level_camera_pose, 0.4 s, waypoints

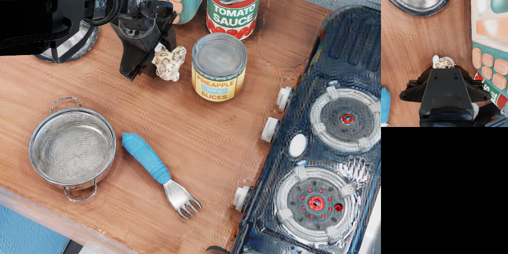R -43 642 442, 15 96 23, 54 -27 80, 29. Camera 666, 0 88 47, 100 0 0
R489661360515596523554473580029

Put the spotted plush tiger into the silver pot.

R482650349513598516572480566000
